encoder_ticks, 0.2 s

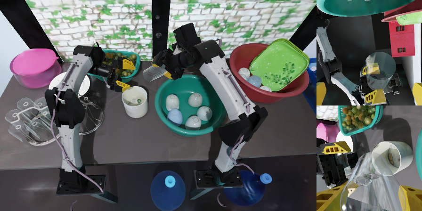R joints 27 102 121 -67 -19 55, 371 -62 338, 42 57 -71, -19 -70 -69, 54. L joints -10 130 130 -94 78 -78, 391 75 274, -18 -96 -21, 97 -21 14, 93. Camera -147 -27 854, 55 -3 -84, -4 -100 0
2352,3211,3424,1285,1836,2676,54,1936,3522,3526,974,2937,1165,93

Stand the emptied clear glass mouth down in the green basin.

2315,3268,3525,1202,1899,2571,14,1936,3539,3532,974,2929,1170,94
